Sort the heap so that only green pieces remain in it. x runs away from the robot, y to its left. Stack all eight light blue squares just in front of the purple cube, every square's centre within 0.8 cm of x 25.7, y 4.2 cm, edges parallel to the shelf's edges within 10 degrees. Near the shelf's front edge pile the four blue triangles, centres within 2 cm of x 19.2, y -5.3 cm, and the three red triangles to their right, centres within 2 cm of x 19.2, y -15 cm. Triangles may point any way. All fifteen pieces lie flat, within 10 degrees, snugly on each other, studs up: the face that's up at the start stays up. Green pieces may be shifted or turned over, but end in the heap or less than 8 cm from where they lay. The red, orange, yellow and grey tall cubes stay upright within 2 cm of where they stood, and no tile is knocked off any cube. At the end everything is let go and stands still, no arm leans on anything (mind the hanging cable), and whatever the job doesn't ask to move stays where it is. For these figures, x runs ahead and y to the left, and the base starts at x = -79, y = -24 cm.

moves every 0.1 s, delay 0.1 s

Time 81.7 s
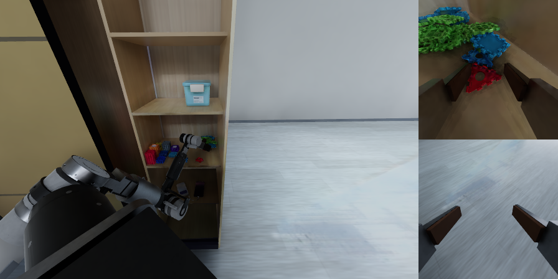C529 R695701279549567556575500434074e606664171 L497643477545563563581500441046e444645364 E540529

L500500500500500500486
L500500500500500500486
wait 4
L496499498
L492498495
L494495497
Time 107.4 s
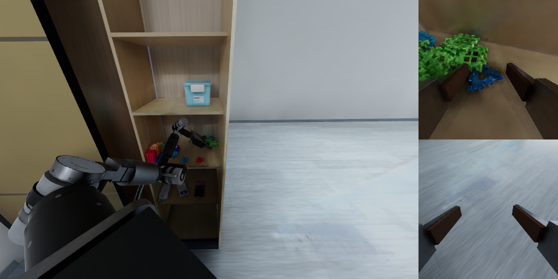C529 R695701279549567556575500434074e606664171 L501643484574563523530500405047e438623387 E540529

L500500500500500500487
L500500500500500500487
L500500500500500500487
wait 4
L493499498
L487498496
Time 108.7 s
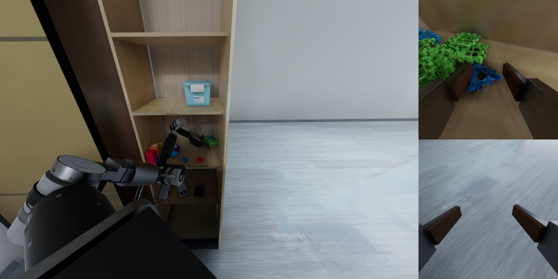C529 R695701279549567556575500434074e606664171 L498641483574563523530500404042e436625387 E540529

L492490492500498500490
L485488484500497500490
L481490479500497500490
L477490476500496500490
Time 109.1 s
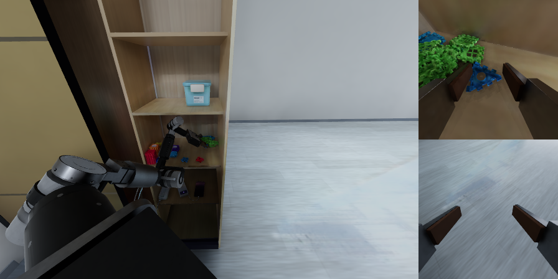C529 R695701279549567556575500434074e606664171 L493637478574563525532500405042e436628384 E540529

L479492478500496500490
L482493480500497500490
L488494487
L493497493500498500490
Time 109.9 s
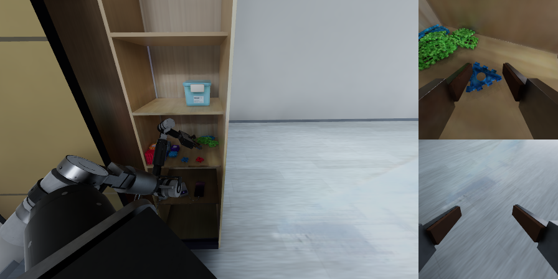C529 R695701279549567556575500434074e606664171 L483633467572563530538500408042e433636377 E540529

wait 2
L496500496
L492500492501499499490
L483503481501497499490
L475505472500495499490
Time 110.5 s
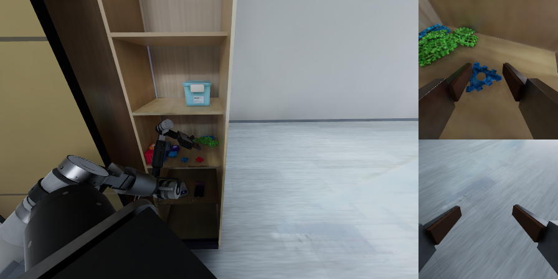C529 R695701279550567556575500434074e606664171 L479633463572562532540501408042e432640373 E540529

L471505468500495499490
L470506466500495499490
L473505470501495499490
L476504474501496499490
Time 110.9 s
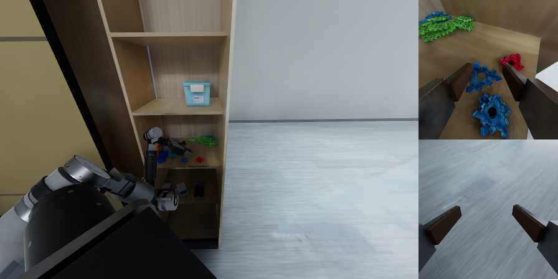C529 R695701279549567556575500434074e606664171 L468635450570561537546500411042e430647364 E540529

L484503482500497499490
L491502490
L496504495
L499507499e509501494
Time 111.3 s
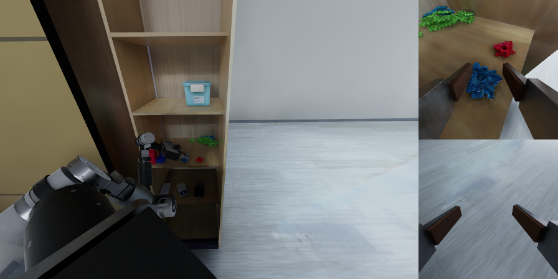C529 R695701279549567556575500434074e606664171 L462636443569560540550500413042e428652358 E540529

L500506500e512500496
L501503500
hold
hold
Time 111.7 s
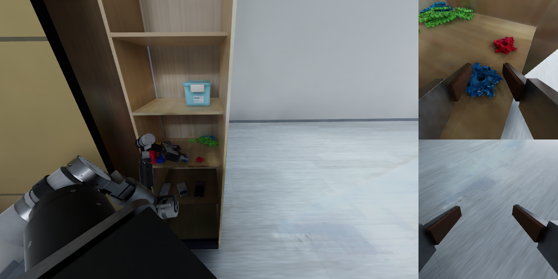C529 R695701279549567556575500434074e606664171 L462639443569560540550500413042e431652357 E540529

hold
hold
L500500500500499500514
L500500500500499500505
hold
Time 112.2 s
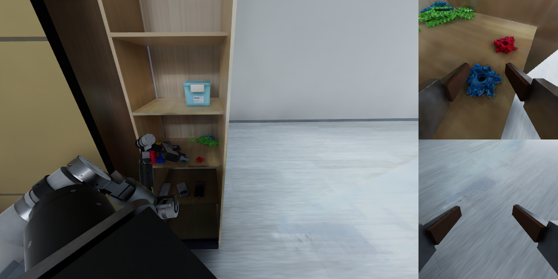C529 R695701279549567556575500434074e606664171 L461639443569560540550500413050e431652357 E540529

hold
hold
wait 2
L500495500
L500491500
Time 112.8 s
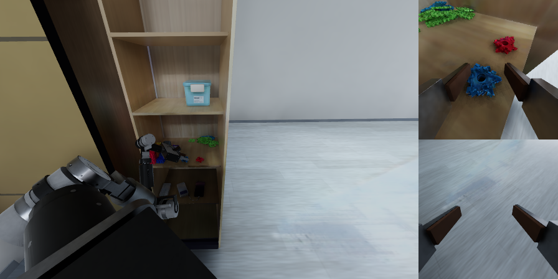C529 R695701279549567556575500434074e606664171 L461639443569560540550500414047e431652357 E540529

L500491501
L500492501
L509493518500496500500e517490509
L517495536500491500500e525487511
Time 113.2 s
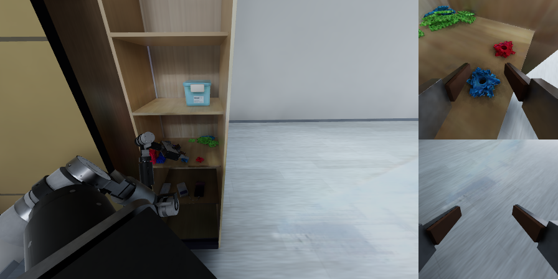C529 R695701280549567556575500434074e606664171 L462636445568560541552500415047e432650359 E540529

L522496542500490500506
L523498544499490501506
L523499544499489501505
L523499545500489500500
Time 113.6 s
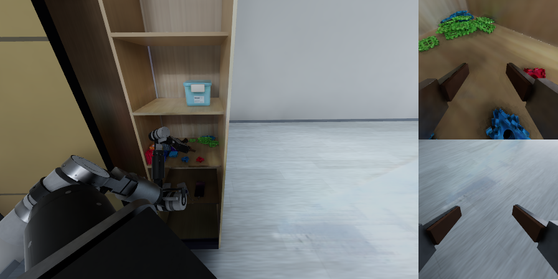C529 R695701279549567556575500434074e606664171 L471635464560561551565500424054e442644364 E540529

L523498545499489501505
L522498544499489501500
L523498545500489500505
L523499544499490500500
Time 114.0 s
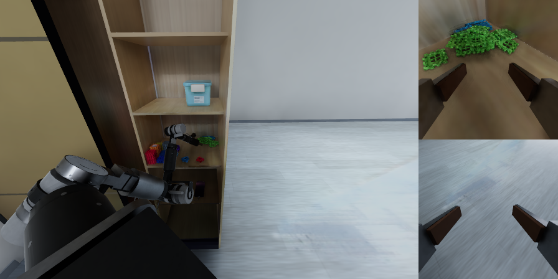C529 R695701279549567556575500434074e606664171 L481634484549562561578500437061e450636370 E540529

L523498545499490501505
L523498546499489501500
L523498544499489500505e508468522
L522497544499489500500e506464524
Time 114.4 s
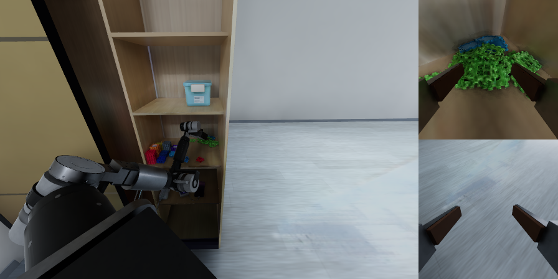C529 R695701279549567556575500434074e606664171 L491635504538563567587500451068e457624378 E540529

L518498540499490501500
L517497535500492501500
L512497524500495501500
L507498514500497500500
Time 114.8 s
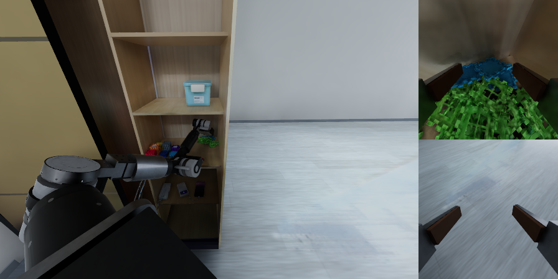C529 R695701279549567556575500434074e606664171 L499635521527564571593500464070e459609387 E540529

L503498507
hold
hold
hold
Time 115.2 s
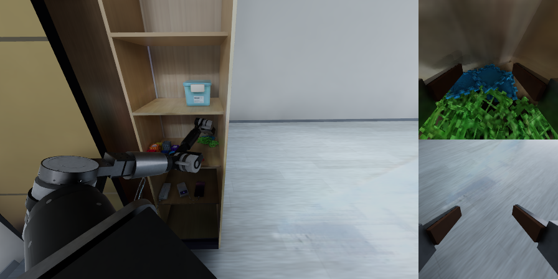C529 R695701279549567556575500434074e606664171 L500634523526564572594500466070e459604390 E540529

hold
L496499500498498501500
L493498500497496501500
L485496502495491501500
L478496503492487502500
L479495503492488502500
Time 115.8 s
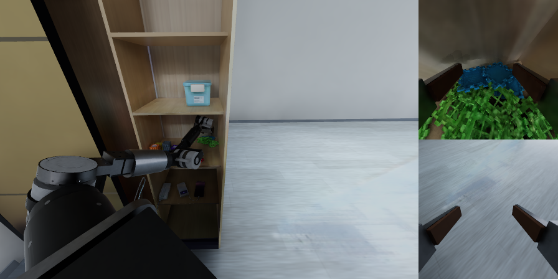C529 R695701279549567556575500434074e606664171 L495634524517570570597500476070e459599392 E540529

L479496503492489502500
L486497503495492501500e490477512
L492497502498495500500e491488508
L495500501
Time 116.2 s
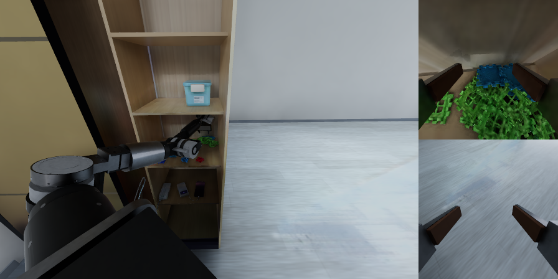C529 R695701279549567556575500434074e606664171 L487633525505577564600500492070e457587397 E540529

hold
hold
hold
L502502501501500498460
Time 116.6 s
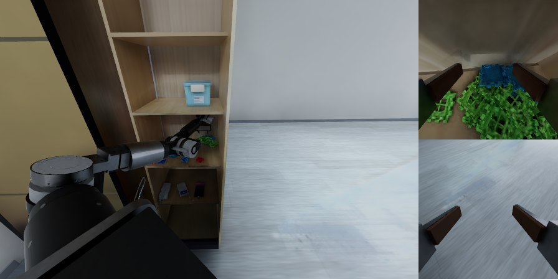C529 R695701279549567556575500434074e606664171 L487633525505577564600500492070e457587397 E540529

L504505501503500497460
L504507501504500497460
L504508501504500496465
L503508501503500497482
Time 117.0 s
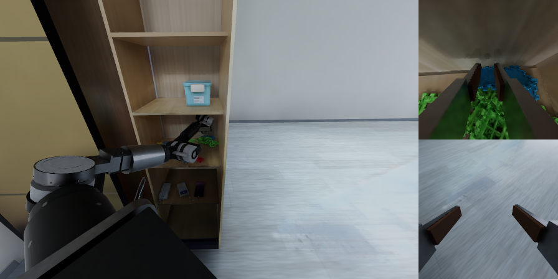C529 R695701279549567556575500434074e606664171 L489634526509573568600496492009e456593396 E540529

L503508501502500498500e492514499
L502507500e492510501
L499506500
L500504500
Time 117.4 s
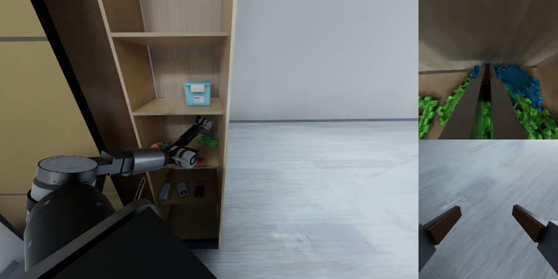C529 R695701279549567556575500434074e606664171 L490638526511571570599493492000e454598395 E540529

L500503500
L500502500
L500502500
hold
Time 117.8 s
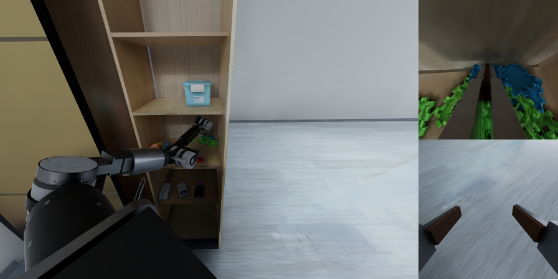C529 R695701279549567556575500434074e606664171 L490639526511571570599493492000e454599395 E540529

Le496503500
Le496503500
hold
hold
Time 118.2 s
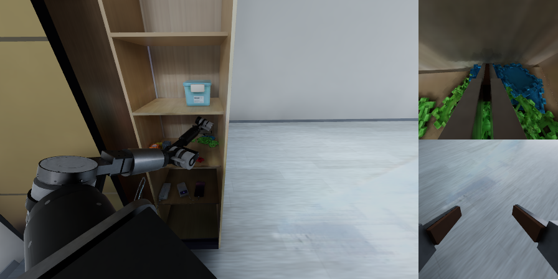C529 R695701279549567556575500434074e606664171 L490639526511571570599493492000e453599395 E540529

hold
hold
hold
hold
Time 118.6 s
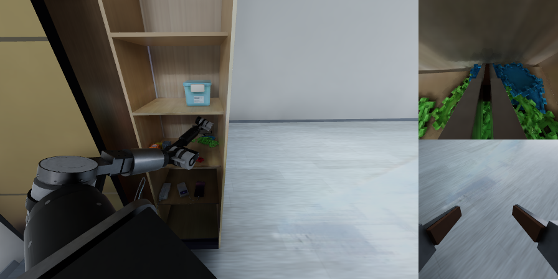C529 R695701279549567556575500434074e606664171 L490639526511571570599493492000e453599395 E540529

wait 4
L497500499
L494500498500500501500
L493500498
L494500498501501502500
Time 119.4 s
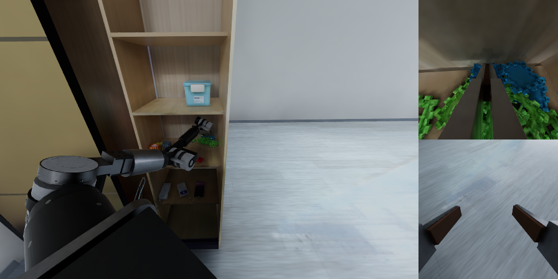C529 R695701279549567556575500434074e606664171 L488639526510571570599494492000e453601395 E540529

L494500498
L494500498500500502500
L493500498
L493500498
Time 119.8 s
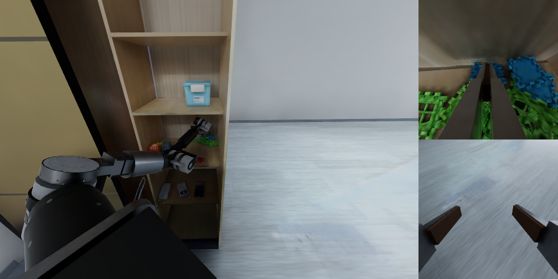C529 R695701279549567556575500434074e606664171 L485639525509571570600497491000e452604394 E540529

L494501498500500502500
L494501498
L494500498500500501500e491506501
L494500498500500502500e491506501
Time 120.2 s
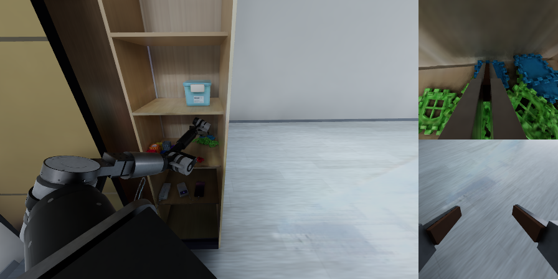C529 R695701279549567556575500434074e606664171 L483639524507571570600498492000e450606394 E540529

L496500499
L499496500
L499491500
L500490501504498499531
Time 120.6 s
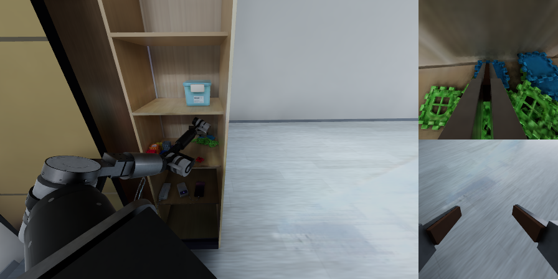C529 R695701279549567556575500434074e606664171 L481639523506571570600500492000e448607394 E540529

L500492502507495497531
L500495500507495497540
L500494500506495498528
L500497500503497499508
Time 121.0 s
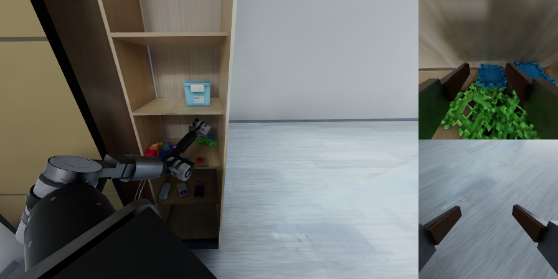C529 R695701279549567556575500434074e606664171 L481635524503564576600497498054e448612391 E540529

hold
hold
L500500500
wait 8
L501503502498500501500
L502506503496500502500
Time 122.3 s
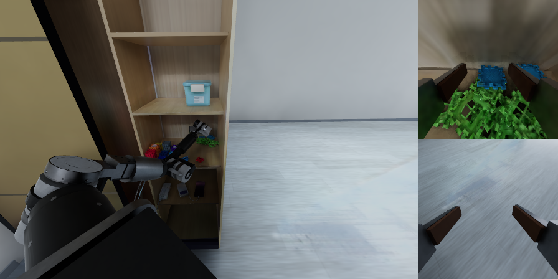C529 R695701279549567556575500434074e606664171 L481635524502564577600497500058e449612391 E540529

L503504504496500503500
L504504504496500503500
L503504504496500502500
L503504504495500502500
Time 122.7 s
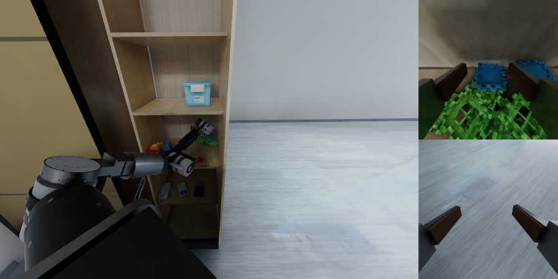C529 R695701279549567556575500434074e606664171 L482638525500569573600501500058e451604394 E540529

L502505503496500502500
L502504503498500502500
L501504501
L500503500
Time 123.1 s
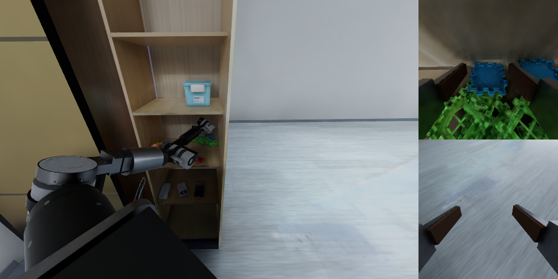C529 R695701279549567556575500434074e606664171 L483641526498572569600504500058e453596396 E540529

L500503500
L500503500
Le494500502
Le494501503
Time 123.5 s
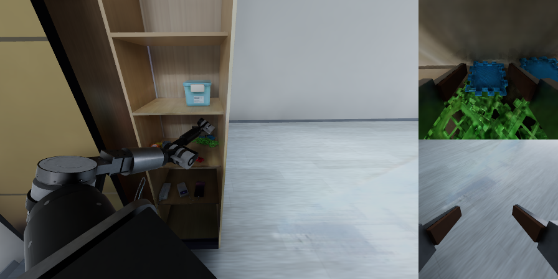C529 R695701279549567556575500434074e606664171 L484642526498572569600504500058e453596397 E540529

L499500500500500500471
L499500500500500500471
L499500500500500500481
L500500500500500500481
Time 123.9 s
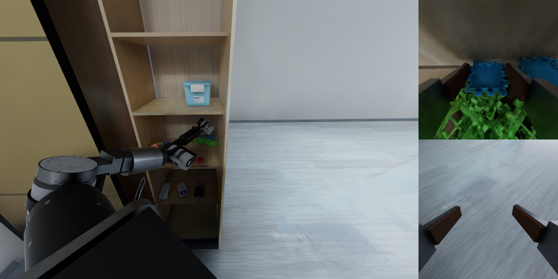C529 R695701279549567556575500434074e606664171 L483642526498572569600503500049e451597397 E540529

L500500500500500500481
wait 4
L500497500
L500494500
L500492500
L500491500
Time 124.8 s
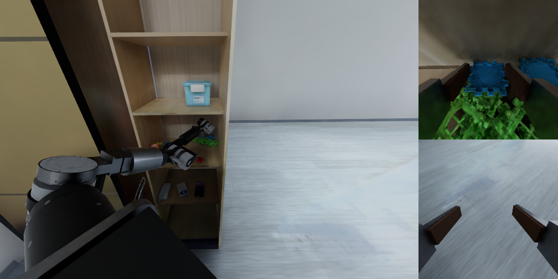C529 R695701279549567556575500434074e606664171 L483641526498572569600503500049e451597397 E540529

L499485498
L498478496
L492483482
L486489468
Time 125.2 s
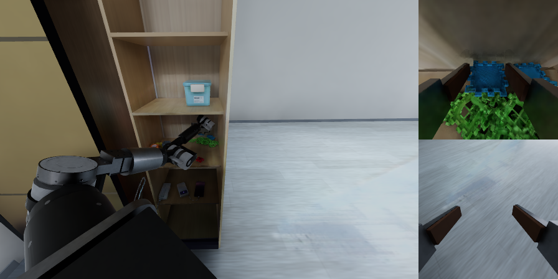C529 R695701279550567556575500434074e606664171 L482634524497572569600504500049e450599396 E540529

L485501465e482548484
L485503465501499499490e482542483
L489503476
L494503486
